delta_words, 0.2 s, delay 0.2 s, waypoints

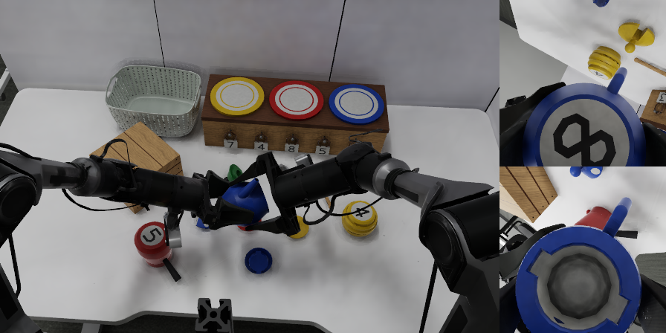R -7 728 476, -82 57 7, 34 57 -74, 76. L -17 734 478, 91 41 5, -24 42 88, 76. Camera 891, 0 79 61, 100 0 0

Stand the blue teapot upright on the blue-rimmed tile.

R right 1 away 1 tipright 1 close 41 L right 0 tipaway 0 open 24
